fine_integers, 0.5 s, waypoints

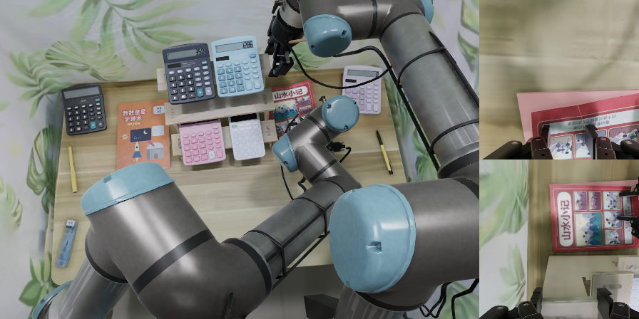R 695 -101 178, -1 22 -98, -100 -4 0, 64. L 571 -206 16, 31 1 -95, -4 100 0, 44. Camera 192 27 922, 31 -3 -95, -9 -100 0
69488,-10086,17832,-21451,20720,2397,6431,57118,-20627,1610,-513,28222,26,4369

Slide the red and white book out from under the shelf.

69502,-10094,17845,-21447,20718,2396,2367,56394,-22477,1215,-477,28297,60,4374
